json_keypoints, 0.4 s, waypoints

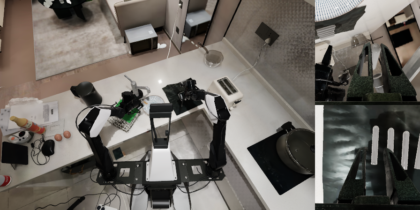R 486 -180 88, 53 23 -82, 38 -92 -1, 20. L 421 123 142, 68 -46 -58, 72 60 36, 10. Camera -96 26 1042, 46 -1 -89, -2 -100 0
{"right": {"points": [421.9, -206.5, 185.5, 478.2, -161.2, 87.7, 493.3, -197.8, 87.4]}, "left": {"points": [340.1, 177.4, 211.8, 432.0, 131.7, 147.9, 410.4, 113.6, 136.8]}}

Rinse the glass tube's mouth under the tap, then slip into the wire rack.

{"right": {"points": [423.1, -208.5, 169.6, 479.0, -162.6, 71.5, 494.8, -202.0, 71.3]}, "left": {"points": [340.1, 177.4, 211.8, 428.4, 128.6, 146.0, 414.1, 116.7, 138.7]}}
